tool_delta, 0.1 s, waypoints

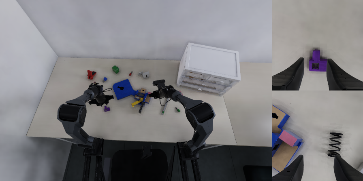R 149 923 443, -12 93 36, 98 6 18, 41. L -240 936 376, 0 100 0, 96 0 28, 30. Camera 992, -1 89 46, 100 1 0

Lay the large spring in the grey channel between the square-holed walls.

R500510504496494503508 L500501501500500500501
